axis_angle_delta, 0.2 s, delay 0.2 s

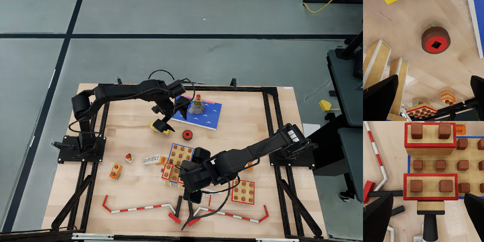R -146 -5 200, 12 48 -87, 97 -23 1, 69. L 96 37 136, -27 -42 -87, 75 -66 9, 73. Camera -307 13 1034, 42 1 -91, 2 -100 0

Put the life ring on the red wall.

right position: 0.0 0.0 0.0; gripper: 6.9
left position: 0.8 -0.8 -1.9; rotation: 0.58 0.74 -0.34 2.4; gripper: 7.3
